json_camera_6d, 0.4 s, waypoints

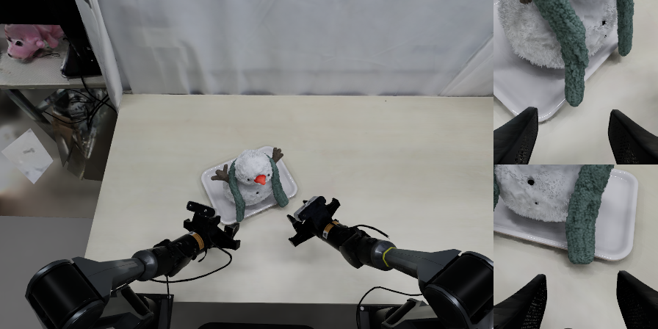R 145 130 911, -44 -24 87, 76 -61 22, 54. L -56 160 892, 50 -18 85, 86 25 -45, 55. Camera 958, 0 -47 -88
{"right": {"position": [0.145, 0.130, 0.911], "rotation": [-0.478, -0.755, -0.449, 0.762, -0.611, 0.216], "gripper": 0.054}, "left": {"position": [-0.056, 0.160, 0.892], "rotation": [0.131, -0.951, -0.281, 0.856, 0.251, -0.452], "gripper": 0.055}}

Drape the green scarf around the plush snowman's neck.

{"right": {"position": [0.154, 0.136, 0.899], "rotation": [-0.484, -0.759, -0.436, 0.763, -0.610, 0.215], "gripper": 0.055}, "left": {"position": [-0.065, 0.165, 0.880], "rotation": [0.137, -0.953, -0.271, 0.859, 0.251, -0.446], "gripper": 0.055}}
